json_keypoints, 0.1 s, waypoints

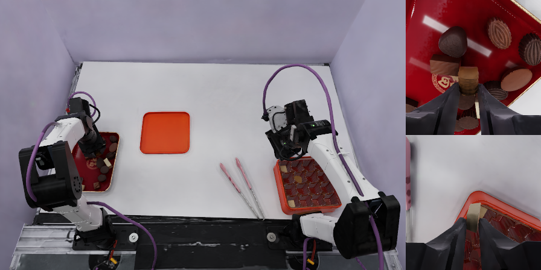R 245 -254 118, 38 18 -91, 51 -86 5, 14. L 295 380 39, 27 19 -94, 51 -86 -3, 21. Camera -186 -1 951, 52 0 -86, -1 -100 0
{"right": {"points": [199.0, -275.4, 226.4, 236.6, -239.8, 116.8, 253.9, -268.8, 118.6]}, "left": {"points": [262.8, 357.4, 152.4, 305.2, 362.8, 38.4, 284.4, 397.8, 39.7]}}

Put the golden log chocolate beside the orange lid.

{"right": {"points": [186.4, -349.3, 225.2, 236.6, -332.6, 117.0, 242.1, -351.8, 118.5]}, "left": {"points": [251.1, 327.8, 213.6, 294.0, 326.2, 100.4, 284.8, 358.1, 101.3]}}
